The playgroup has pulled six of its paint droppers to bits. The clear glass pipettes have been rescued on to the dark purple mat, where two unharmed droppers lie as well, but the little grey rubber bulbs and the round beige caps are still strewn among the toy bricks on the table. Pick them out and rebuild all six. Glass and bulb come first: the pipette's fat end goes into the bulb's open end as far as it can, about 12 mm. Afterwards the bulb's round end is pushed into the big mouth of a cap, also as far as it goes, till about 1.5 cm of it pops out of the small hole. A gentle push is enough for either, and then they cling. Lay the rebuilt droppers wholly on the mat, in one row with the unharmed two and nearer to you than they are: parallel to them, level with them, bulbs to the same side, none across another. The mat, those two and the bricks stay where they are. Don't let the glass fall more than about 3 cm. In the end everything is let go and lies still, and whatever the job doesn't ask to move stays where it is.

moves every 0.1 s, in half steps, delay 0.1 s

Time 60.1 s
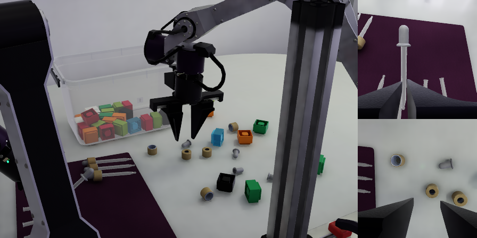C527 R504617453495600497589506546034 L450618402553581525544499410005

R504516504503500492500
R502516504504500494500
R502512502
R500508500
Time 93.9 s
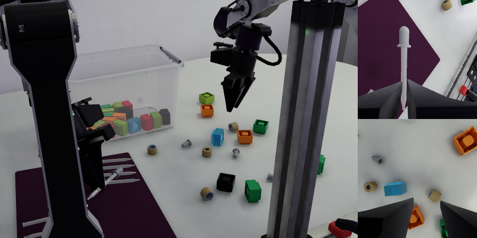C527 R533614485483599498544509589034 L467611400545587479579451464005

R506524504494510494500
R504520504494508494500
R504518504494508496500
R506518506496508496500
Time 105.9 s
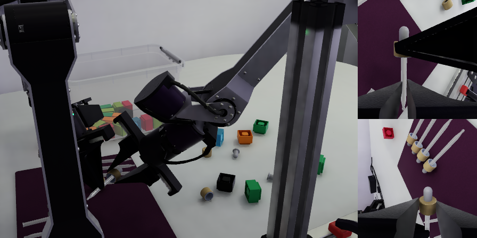C527 R471612411426565520559576472020 L467611400544587479579451464005

R500500496
R500500496498500500514
R500500498498500500514
R500500498500500500512
R501500514 L496500496
R501500514 L496500496
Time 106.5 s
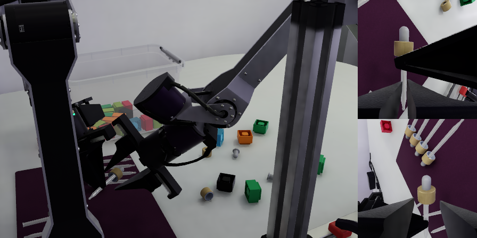C527 R470612408426565517560575472033 L468611401545587479579450464005

R503500510 L496500496
R501500508
R517488511
R531476516
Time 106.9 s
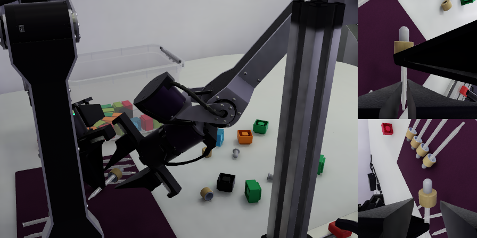C527 R470612409426565518559576472033 L467611400545587479579451463005

R546470519506494494500
R554468520509488487500
R558472522513484483494 L502502506495486508496
R560474522517480481494 L505504510489472515496
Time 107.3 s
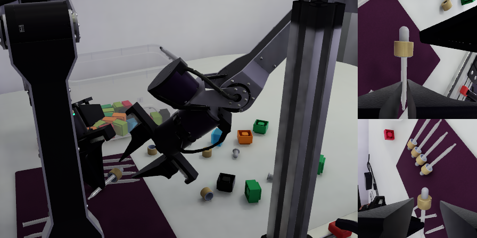C527 R479608412430569518566573479033 L467611400544587479580451465005

R562482522518478479500 L507504514489468517497
R562486520516476479500 L509506515489470515496
R564492519514476479500 L509506515489470515496
R564494519514476479500 L509506515489468517496
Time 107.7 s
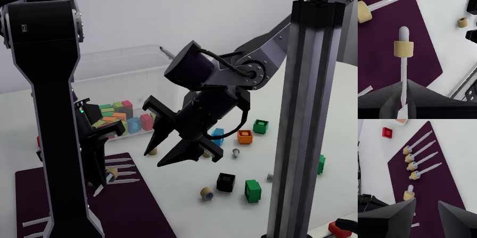C527 R490606416438577516578563501028 L468612403539590481591459489005

R564498519514474479500 L509506515491468517496
R564500519512474479500 L509506515491468515496
R564502519512474477500 L509506513491468515496
R564504519512474477500 L509506515493468517496
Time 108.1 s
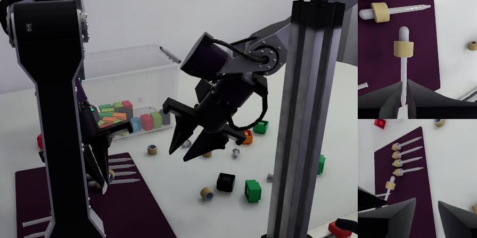C527 R502606419448584513584549524028 L469613405532593483594470516005

R564504519510472479500 L509506517493468517496
R564504519508472479500 L509504515493466515496
R566506519508474479500 L509504515495466514496
R563506517508472479500 L509506515495466514496
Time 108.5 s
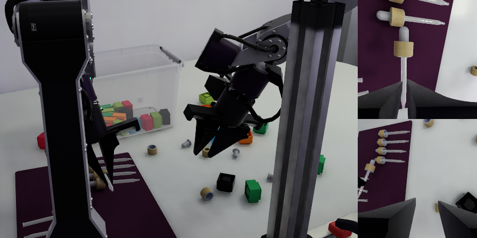C527 R513608423458590511583533545028 L470614408526595485589483541005

R565506517507472479500 L509506515495466514496
R563504517505472480500 L509506515495468514496
R563504517505472480500 L509506517497468514496
R563506517503470480500 L509508517497466514496
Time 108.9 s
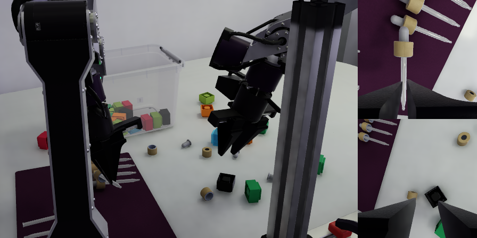C527 R525609426470595508574518565028 L471615411519597487577494563005

R565508517503470480500 L509508515497466512496
R565510517503472480500 L509508515499466512496
R563512517501472480500 L509510515499464514496
R563514517499470480500 L509510513499464514496
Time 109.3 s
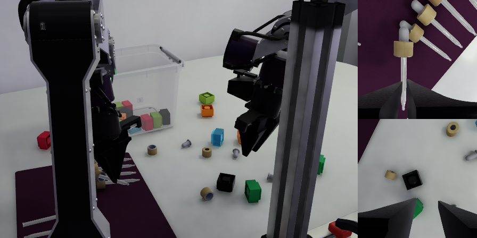C527 R537611429482598505558507581028 L472616414512599489558502582005

R561520516499470482500 L511510511499466512496
R561526514497472482500 L509510513499466512496
R547542509497470480500 L509512513499466512496
R530552504495472480500 L509512513501466512496
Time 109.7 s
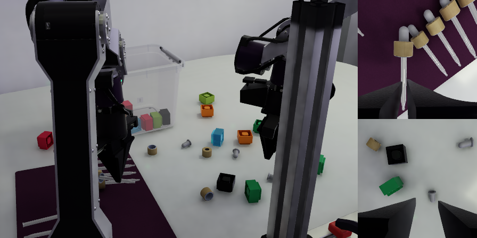C527 R547614432492600502538501593028 L472618416505599491533507594005

R516540499495482484500 L509508509502480506496
R510522499497494492500 L509508509502480506496
R504508500 L507510510501468510496
L507512510501464512497
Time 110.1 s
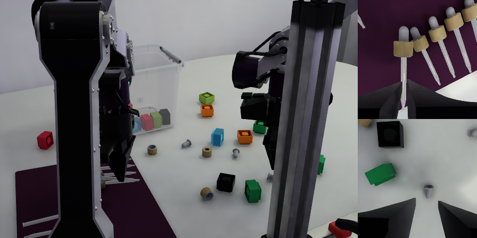C527 R550620432500600499528501596028 L473619418501600493513507599005

L509514509503466512497
L509516511505466512497
L509516509505464510496
L506518506505464510496
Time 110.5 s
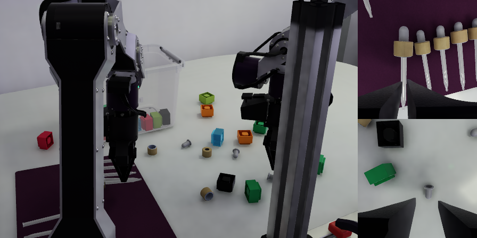C527 R550620432500600499528501596028 L474621420494600496485503599005

L504520504505466512496
L506520500500480506496
L506522498498494502496
L502522498
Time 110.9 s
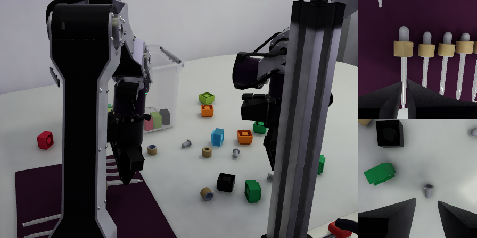C527 R550620432500600499528501596028 L474624421489599497467499594005

L502522498500496500496
L502520498
L502516496
L502510496
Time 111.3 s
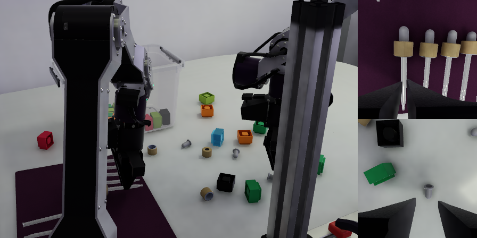C527 R550620432500600499528501596028 L474627422489599498466498594005

L502506498
L502504498
L502504498
hold
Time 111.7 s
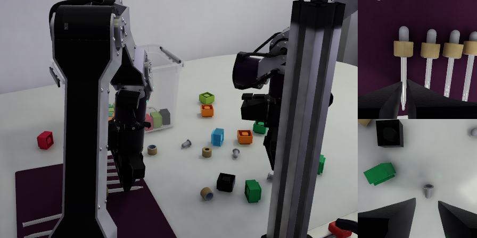C527 R550620432500600499528501596028 L474627421489599497465499594005

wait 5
L500500500500500500520
L500500500500500500520
L500500500500500500514
hold
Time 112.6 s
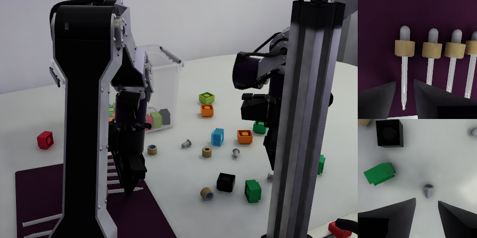C527 R550620432500600499528501596028 L475628421489599497465499594023

hold
hold
hold
L500478502
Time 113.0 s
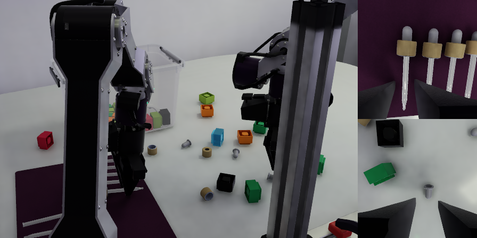C527 R550620432500600499528501596028 L475628421489599497465499594024

L500458500
L488446495
L473442492506498498500
L456458479506496496500
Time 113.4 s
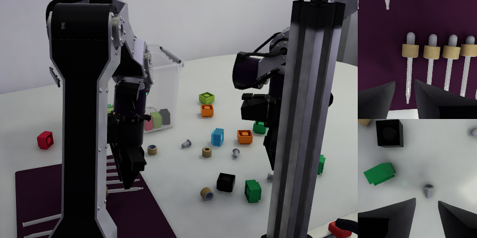C527 R550620432500600499528501596028 L474622420489599496465500594024

L444474470504496494500
L439490460502494494500
L437498461502494496500
L437502461504494496500
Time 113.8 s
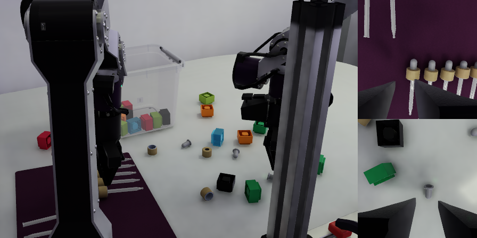C527 R550620432500600499528501596028 L465618414493600497464500593024

L439506462504494494500
L460504475502494496500
L464502479502494498500
L466504478
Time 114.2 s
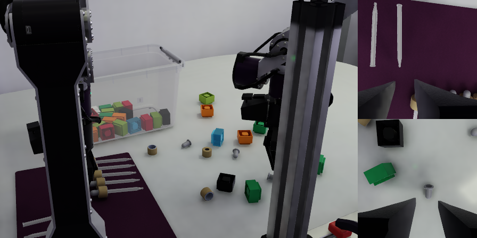C527 R550620432500600499528501596028 L456619408496600499462500592024

L462504477502498498500
L475502484
L479502488502496498500
L481504489
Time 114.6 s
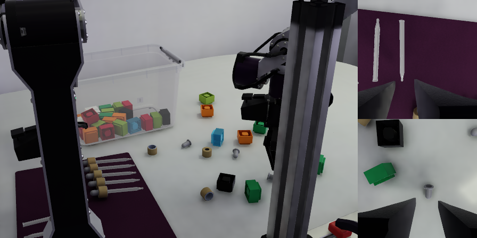C527 R550620432500600499528501596028 L451620405497600499462499592024

L481506487
L483504489502498498500
L485504489
L483504491
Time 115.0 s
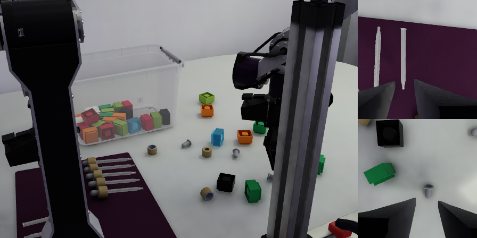C527 R550620432500600499528501596028 L448621403498600500461499592024

L485504491500498498500
L489502493
L494500496
L496500498
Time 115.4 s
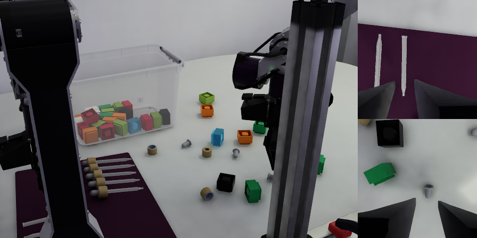C527 R550620432500600499528501596028 L446621402498600500460499592024

hold
hold
hold
hold
hold
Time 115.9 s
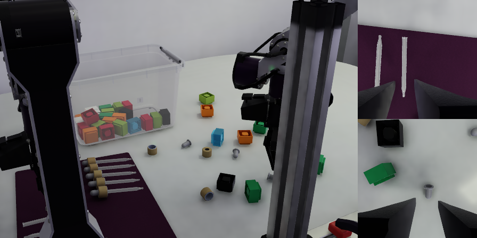C527 R550620432500600499528501596028 L445621402499600500460499592024

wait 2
R500518500500502500500 L502516500
R502536502 L502534500
R506546500500504498500 L502540496500502498500
R508544497498504496500 L504536494
R506530498 L502522496
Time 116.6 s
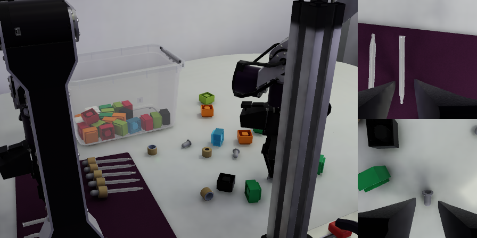C527 R549626433499600500529500596028 L445626402499600501461498592024

R506518498 L502516498
R504510500 L502512498
R502506500500502498472 L502508498498500500477
R500502500500502500472 L502508498498500500476
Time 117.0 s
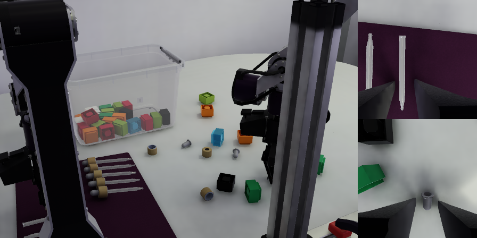C527 R550629433500600500529500596021 L445628402499600501461499592018

R500502498500502500486 L502504498498500500489
R500500498500500500491 L502502498
R500500500500500500491
R500500500500500500491
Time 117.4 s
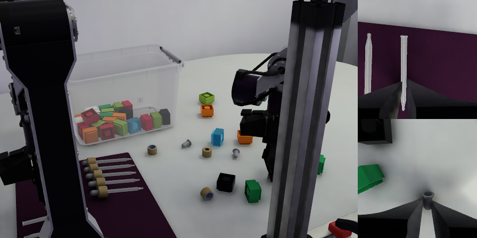C527 R550629433500600500530500595010 L445628403499600501461498592005

R500492500
R500486500
R500482500 L500502496
R496480500
R496480502
R496478502
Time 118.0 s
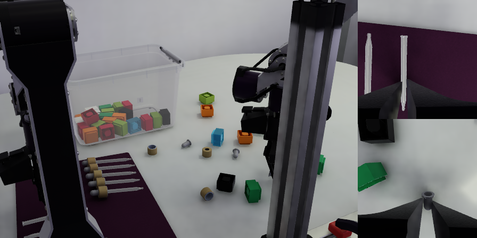C527 R551627433501600499530500595010 L445628403499600501461498592005

R498484502
R496490502
R498494500
R498494500
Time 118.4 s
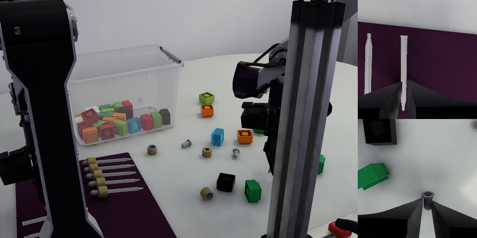C527 R550625433500600500530500595010 L445628403499600501461498592005

R498496500
R498496502
hold
hold
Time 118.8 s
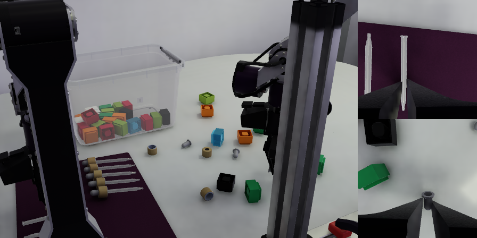C527 R550625433500600500530500595010 L445628403499600501461498592005

hold
hold
R498480500504492504491 L500484498
R496458500507482510491 L500466498
R474452500511474515491 L500442506
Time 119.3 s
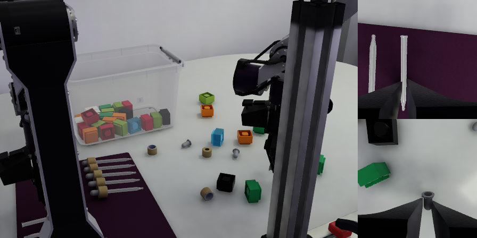C527 R551623433500600501527499596010 L446628401500600498461502592005

R452456500515470517491 L495426518508500503496
R437468495517466517491 L493444521510548503496
R429476493517466517491 L493470519510594501496
R425486491517466515491 L497486512508608499496
